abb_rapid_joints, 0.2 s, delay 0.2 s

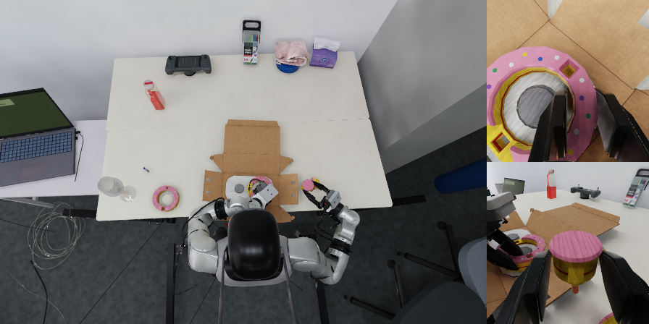R joints 15 -33 -34 -7 38 1 73, 215 -224 121, 69 72 -6, 72 -69 1, 39. L joints -48 17 -59 -21 -81 58 57, 208 -82 26, 42 -52 -74, -79 -62 -1, 22. Camera 34 27 1016, 31 -1 -95, -4 -100 0
T_ROB_R: MoveAbsJ [15.3,-32.9,-33.9,-6.9,37.6,0.8,73.0], vmax, fine, tool0;
T_ROB_R: g_MoveTo 38.6;
T_ROB_L: MoveAbsJ [-47.7,17.0,-58.7,-20.8,-80.6,58.1,57.0], vmax, fine, tool0;
T_ROB_L: g_MoveTo 21.7;

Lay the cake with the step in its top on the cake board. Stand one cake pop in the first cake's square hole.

T_ROB_R: g_MoveTo 0.0;
T_ROB_L: MoveAbsJ [-47.5,16.7,-58.7,-20.4,-81.6,58.7,58.1], vmax, fine, tool0;
T_ROB_L: g_MoveTo 35.8;
